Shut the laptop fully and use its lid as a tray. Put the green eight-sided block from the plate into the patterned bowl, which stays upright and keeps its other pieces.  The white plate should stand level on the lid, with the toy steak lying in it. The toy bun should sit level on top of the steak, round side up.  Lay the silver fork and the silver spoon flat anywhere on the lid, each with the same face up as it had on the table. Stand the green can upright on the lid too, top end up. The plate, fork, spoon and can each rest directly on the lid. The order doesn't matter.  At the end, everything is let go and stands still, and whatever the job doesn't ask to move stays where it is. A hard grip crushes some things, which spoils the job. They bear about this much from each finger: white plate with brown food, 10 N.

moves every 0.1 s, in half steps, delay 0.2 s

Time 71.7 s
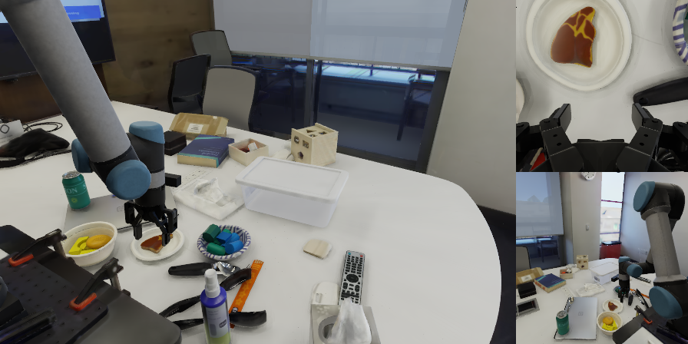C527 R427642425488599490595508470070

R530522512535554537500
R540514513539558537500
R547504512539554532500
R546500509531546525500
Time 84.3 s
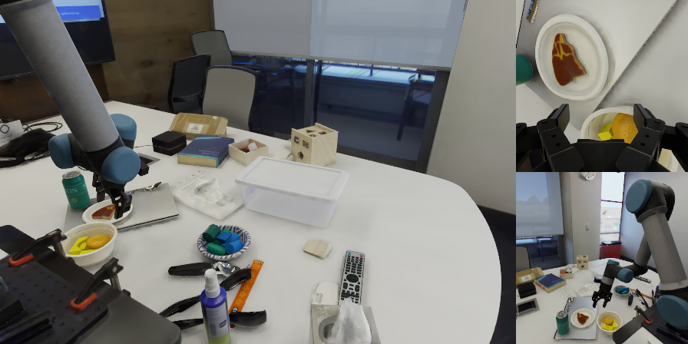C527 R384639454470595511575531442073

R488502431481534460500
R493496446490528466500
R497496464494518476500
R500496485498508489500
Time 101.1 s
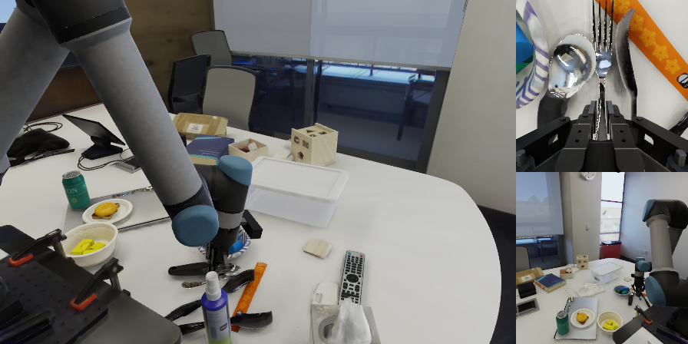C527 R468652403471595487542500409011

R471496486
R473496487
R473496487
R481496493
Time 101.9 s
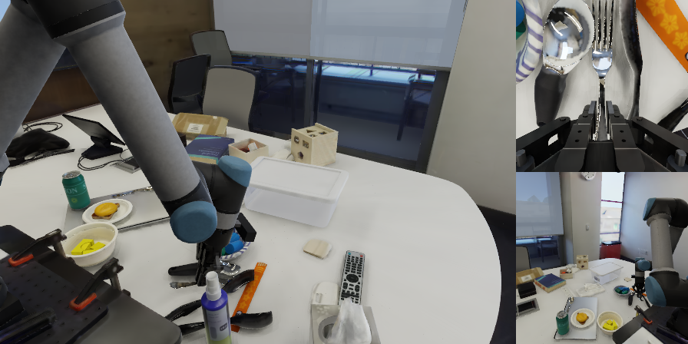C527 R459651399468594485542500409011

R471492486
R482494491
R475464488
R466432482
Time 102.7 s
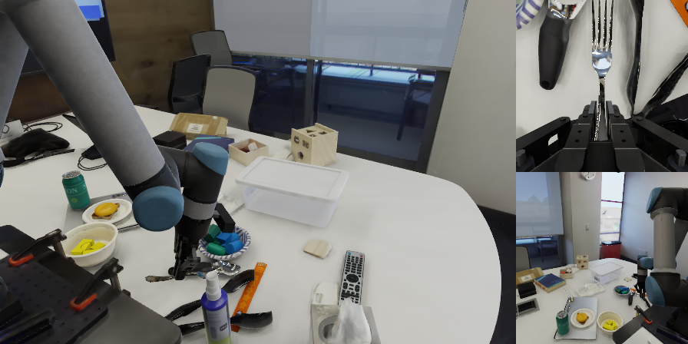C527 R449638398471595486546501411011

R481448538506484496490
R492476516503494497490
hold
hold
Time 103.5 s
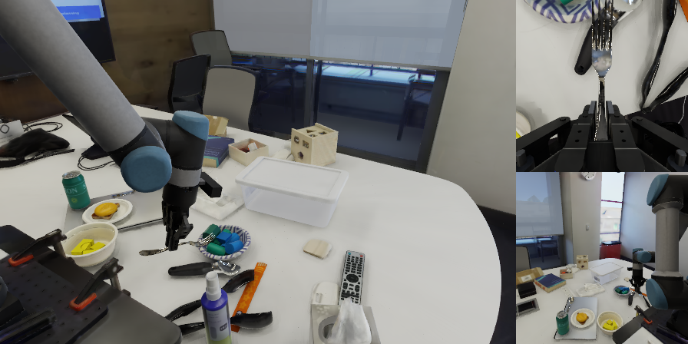C527 R445629408477596486558502419011

R467542695510458485490
R436550724513452484490
R399558736517450485490
R369562730518450488490
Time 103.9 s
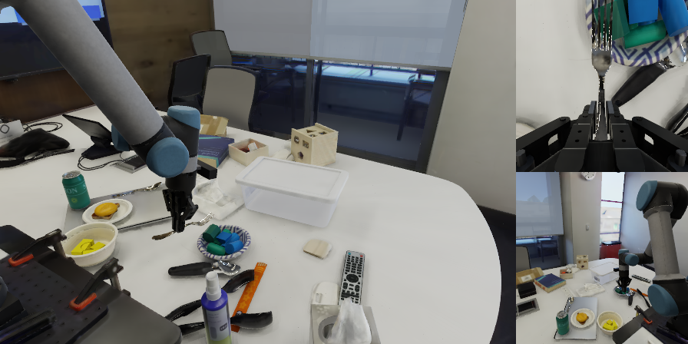C527 R440636440489599487576500435011

R346560706517454489490
R345554671516460491490
R363544627513468494490
R407530578510480497490
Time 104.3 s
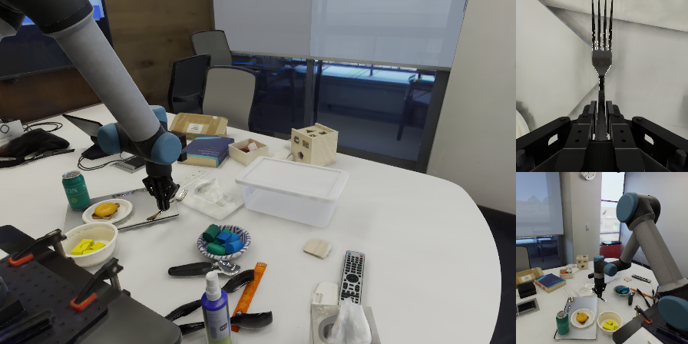C527 R415647478499600496592500461011

R456512535504490500490
R488504508
hold
hold
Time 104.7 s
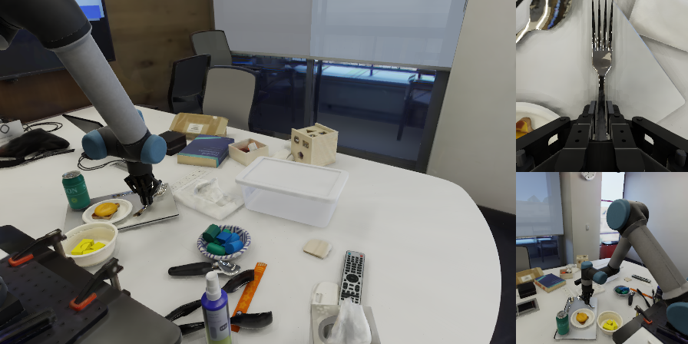C527 R403651487500600500595500469011

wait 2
R499504502
R500506500
R500506500
R500506500
R500506500
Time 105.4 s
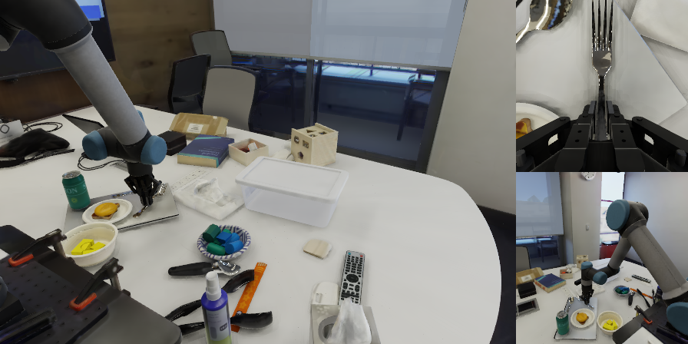C527 R403651488500600500595500469011

R500508500
R500504500
hold
hold
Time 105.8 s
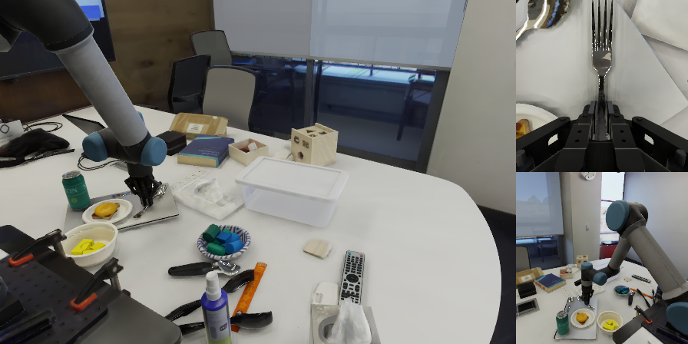C527 R403652487500600500595500469011

hold
R499500502500500500540
R499498502500500500540
R500470500500500500540
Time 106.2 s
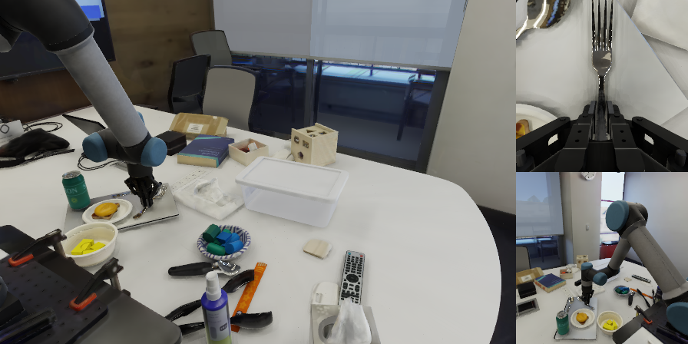C527 R403652488500600500595500469011

R500440500500500500540
R504404491500500500540
R505388483500500500539
R508378475500500500528
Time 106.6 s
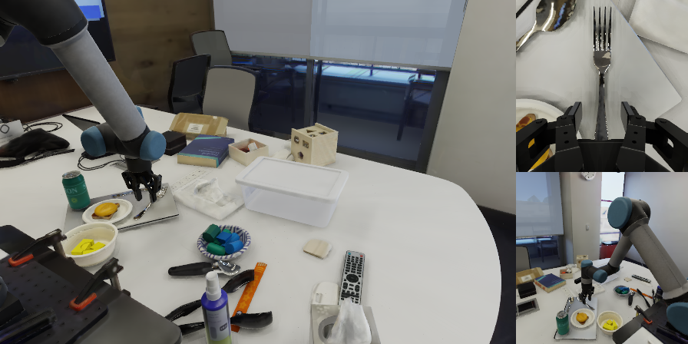C527 R403644487500600500595500469057

R508378475500500500516
R508378473
R506378472
R503422482
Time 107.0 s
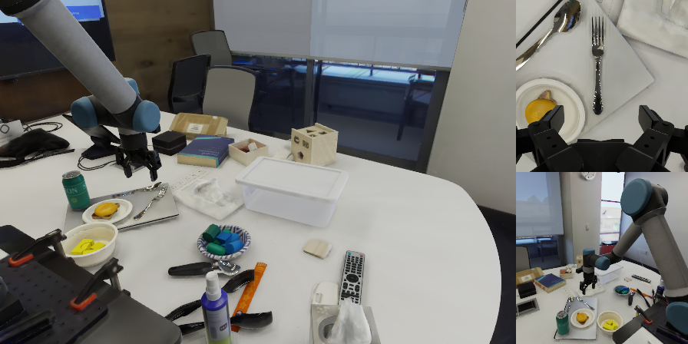C527 R404625484500600500595500469085

R501466492
hold
hold
hold
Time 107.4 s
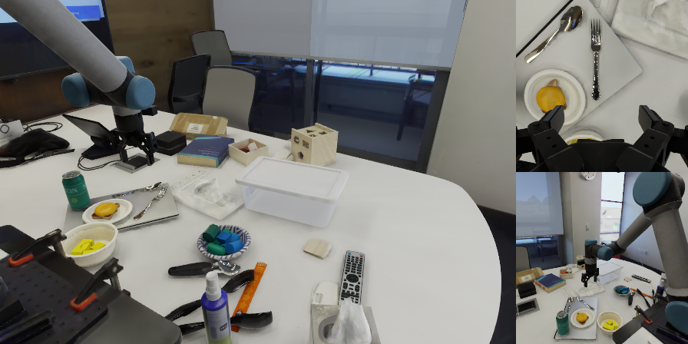C527 R405612481500600500595500469085

hold
hold
hold
hold
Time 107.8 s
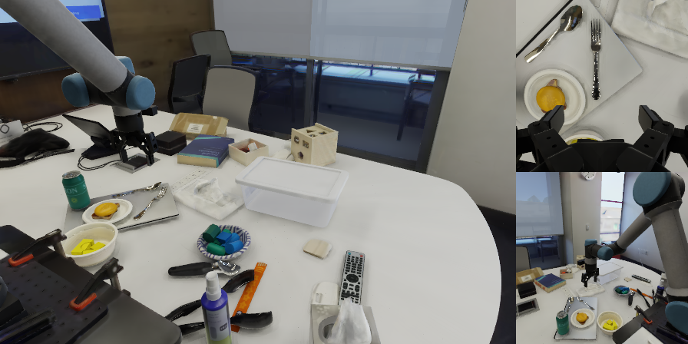C527 R405612481500600500595500469085

hold
hold
hold
hold
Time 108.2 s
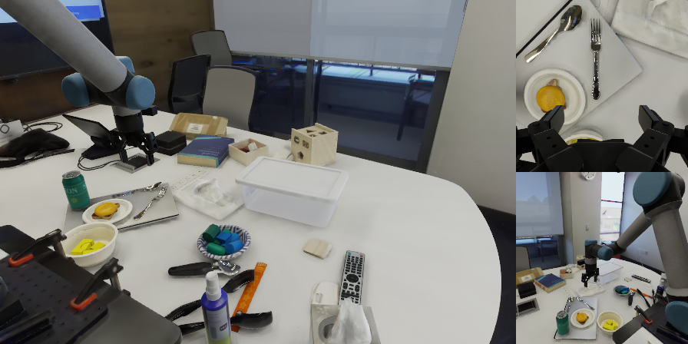C527 R405612481500600500595500469085

hold
hold
hold
hold
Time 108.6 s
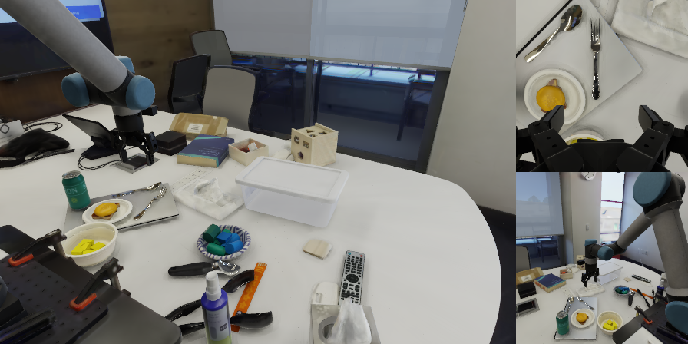C527 R405612481500600500595500469085

done
